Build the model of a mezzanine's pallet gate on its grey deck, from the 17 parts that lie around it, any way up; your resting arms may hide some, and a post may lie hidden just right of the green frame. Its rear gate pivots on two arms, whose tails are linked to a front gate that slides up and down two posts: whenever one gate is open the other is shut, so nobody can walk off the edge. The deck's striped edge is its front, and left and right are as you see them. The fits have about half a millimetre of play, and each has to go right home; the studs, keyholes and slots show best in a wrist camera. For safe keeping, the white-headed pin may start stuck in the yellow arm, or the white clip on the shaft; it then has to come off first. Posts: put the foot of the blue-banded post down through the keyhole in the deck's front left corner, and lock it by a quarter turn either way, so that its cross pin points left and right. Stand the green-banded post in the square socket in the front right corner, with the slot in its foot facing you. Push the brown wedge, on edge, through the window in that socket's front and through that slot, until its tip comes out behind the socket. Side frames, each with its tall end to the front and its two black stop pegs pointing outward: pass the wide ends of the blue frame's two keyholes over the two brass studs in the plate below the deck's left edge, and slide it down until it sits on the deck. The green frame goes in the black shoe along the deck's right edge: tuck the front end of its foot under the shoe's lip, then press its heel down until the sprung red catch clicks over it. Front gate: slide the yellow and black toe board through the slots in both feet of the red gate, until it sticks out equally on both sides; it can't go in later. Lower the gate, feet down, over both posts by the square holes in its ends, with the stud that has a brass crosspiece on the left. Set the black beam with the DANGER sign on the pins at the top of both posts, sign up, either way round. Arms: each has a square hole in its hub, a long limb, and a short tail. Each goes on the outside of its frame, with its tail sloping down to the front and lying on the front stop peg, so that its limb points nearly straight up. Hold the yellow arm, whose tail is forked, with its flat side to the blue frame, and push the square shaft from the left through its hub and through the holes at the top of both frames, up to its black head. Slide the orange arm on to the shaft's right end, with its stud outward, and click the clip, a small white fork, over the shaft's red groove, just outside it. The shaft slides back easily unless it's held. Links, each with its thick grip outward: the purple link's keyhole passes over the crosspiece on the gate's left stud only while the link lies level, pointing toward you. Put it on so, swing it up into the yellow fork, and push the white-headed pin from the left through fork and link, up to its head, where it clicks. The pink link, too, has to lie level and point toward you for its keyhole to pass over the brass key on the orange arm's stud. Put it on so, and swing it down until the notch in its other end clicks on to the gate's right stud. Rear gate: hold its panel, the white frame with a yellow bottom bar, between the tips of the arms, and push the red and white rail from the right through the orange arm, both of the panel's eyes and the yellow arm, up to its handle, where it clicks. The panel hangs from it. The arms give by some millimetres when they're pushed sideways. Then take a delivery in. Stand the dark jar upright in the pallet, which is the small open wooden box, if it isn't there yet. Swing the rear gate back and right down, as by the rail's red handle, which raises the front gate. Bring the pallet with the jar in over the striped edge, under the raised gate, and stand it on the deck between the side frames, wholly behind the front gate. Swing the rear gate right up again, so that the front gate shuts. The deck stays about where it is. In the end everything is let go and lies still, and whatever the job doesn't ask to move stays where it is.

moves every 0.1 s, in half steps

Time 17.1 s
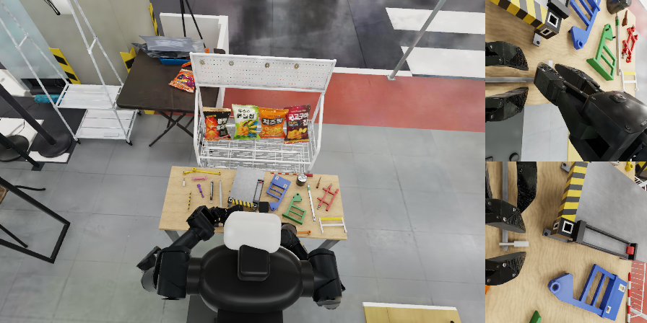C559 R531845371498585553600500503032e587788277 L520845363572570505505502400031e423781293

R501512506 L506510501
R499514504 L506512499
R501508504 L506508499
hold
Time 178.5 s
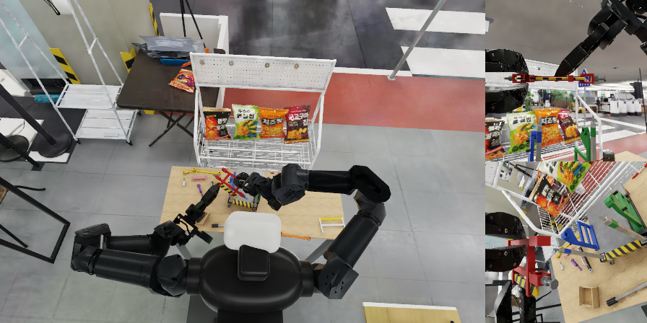C559 R499761388453570554438517423009e609700340 L480765379561483577512599513018e381722298

L452516453
R502504498 L463514472
R504502499515496493492 L470522495485498495500
R508500500527492486492 L472526504473502490500
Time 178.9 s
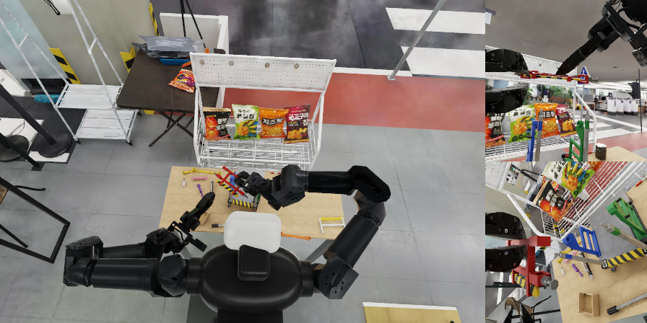C559 R500761389454567559440525424009e609700340 L475768372562487578516599504018e379720286

R508502490529488483492 L462530513469500491500
R508500490531488483492 L462528515469500491500
R508500490531490483492 L464526512469500489500
R506502490529490483492 L464528512467500489500
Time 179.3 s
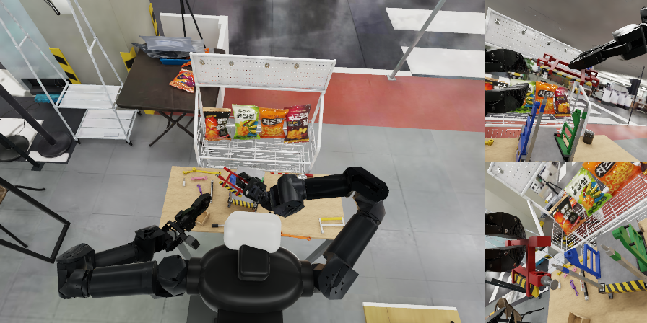C559 R502760389457557570449549429009e608699341 L470774372564501577525595478018e379718278

R506502492529488483492 L464528512467500491500
R508502492531488483492 L462528513469500491500
R508502492531490483492 L462528513469500489500
R508504490529490483492 L462530513467500489500
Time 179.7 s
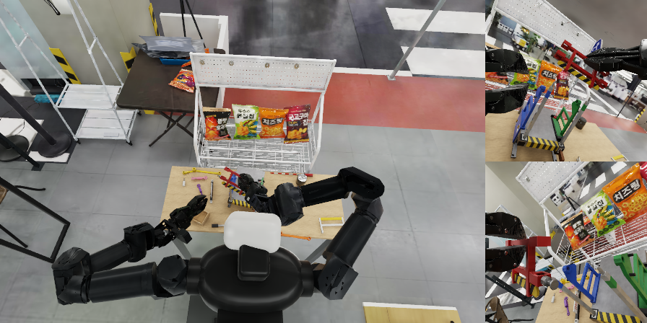C559 R504758389458545579459568439009e606699342 L466779372566512574531585458018e379717275

R508504492531490483492e490516510 L464530512467500491500
R509504494531490483492e490520510 L463530510469500491500
R506508490527490484492 L463530510469500489500
R508506490529490483492 L465532510467500489500
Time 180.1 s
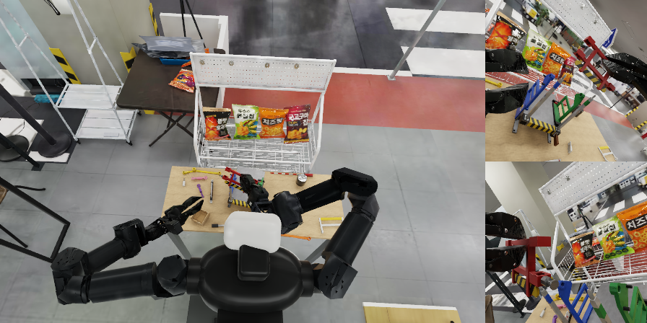C559 R506757389457528586472586458009e604701344 L461786373570525567537567435018e379717275

R508506492529490483492 L467532508465502490500
R510510491529490481492 L467532508467502489500
R510508491529490481492 L465532510467500489500
R508508492529490481492 L469532507467502489500
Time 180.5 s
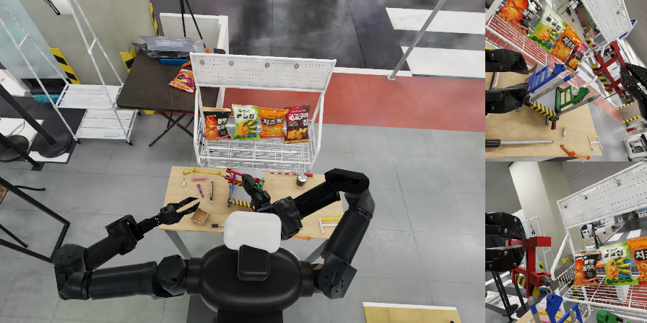C559 R507756389454513588486597478009e601703346 L456792373575534557540544420018e379717279

R509506494531490483492 L469530507467502489500
R511508493529490483492 L469534507465502490500
R509514494514496489492 L477522507480500494500
R505522495512496491492 L477520507485500497500
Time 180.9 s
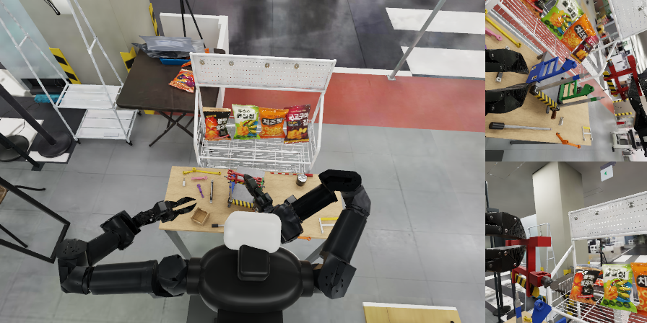C559 R509756388450501586495600496009e599705347 L452796373579538548541525412018e379718283

R503524497516494490492 L478520503478500495500
R508534498512496489492 L477522505478500495500
R505522497507498494492 L485514506489500496500
R503512497e504518501 L485514506489498498500
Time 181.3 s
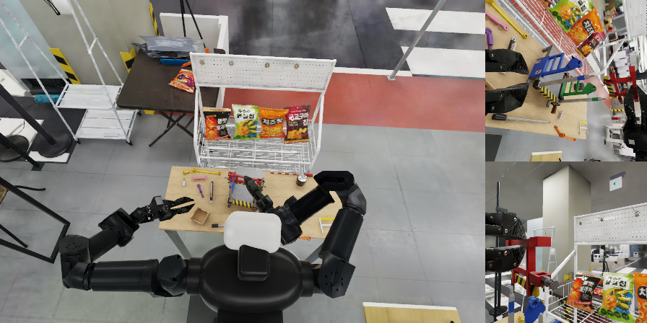C559 R509759388448497585499600504009e597708348 L450798373581540542540513409018e379718286

R500506498e508516498 L484516502485500497500
L482516504485500497500
L482516504487500497500
L482516504487500497500
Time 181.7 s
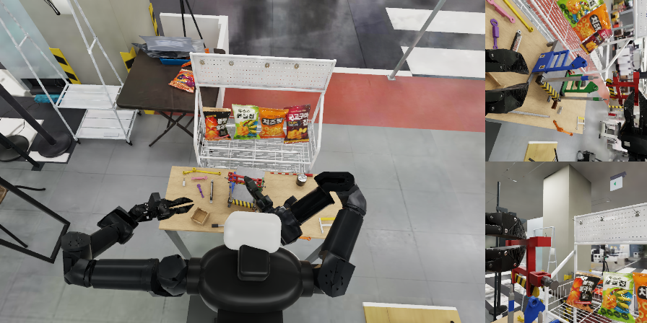C559 R509760388448497585500600504009e597709348 L449800373584541537539503408018e379719289

L486514503489498498500
L490508502
L492506500
L492504500
